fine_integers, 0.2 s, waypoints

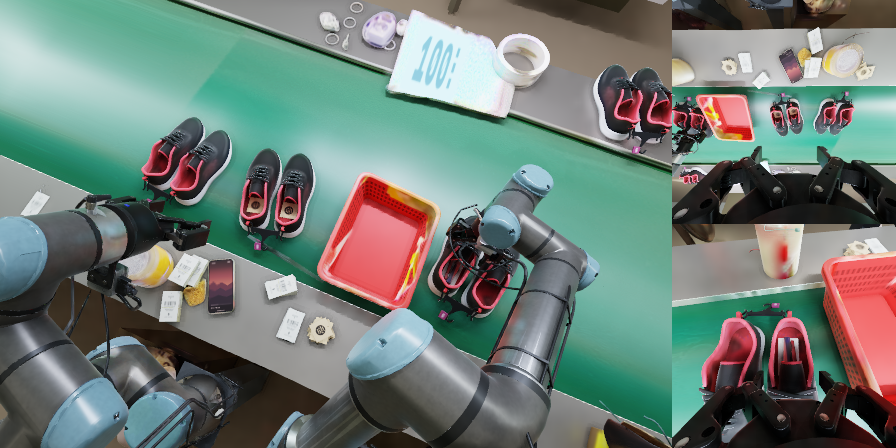R 623 -295 54, -34 6 -94, 16 99 0, 88. L 373 265 426, 50 -1 -87, 1 100 -1, 88. Camera 280 -55 1025, 28 12 -95, 38 -92 0
62262,-29482,5445,-2296,-27817,-434,8760,37261,26541,42594,127,26188,-162,8759

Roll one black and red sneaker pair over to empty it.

62259,-29482,4255,-2283,-27795,-414,8760,37262,26542,42597,127,26187,-162,8760
